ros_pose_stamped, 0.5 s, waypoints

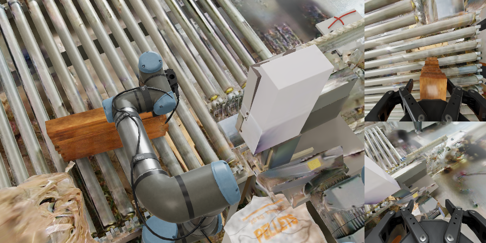R 370 -374 415, 49 -1 -87, -1 -100 1, 87. L 469 416 225, 10 4 -99, -90 -43 -11, 88. Camera -383 172 1640, 49 7 -87, 15 -99 0
right_pose: {position: {x: 0.3699, y: -0.3736, z: 0.4148}, orientation: {x: 0.968, y: -0.005, z: 0.251, w: 0.006}}
right_gripper: {position: 0.0873}
left_pose: {position: {x: 0.4688, y: 0.4163, z: 0.2251}, orientation: {x: -0.845, y: 0.531, z: -0.030, w: 0.046}}
left_gripper: {position: 0.0876}

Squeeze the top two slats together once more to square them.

left_pose: {position: {x: 0.4647, y: 0.4144, z: 0.2343}, orientation: {x: -0.846, y: 0.533, z: 0.007, w: -0.012}}
left_gripper: {position: 0.0476}
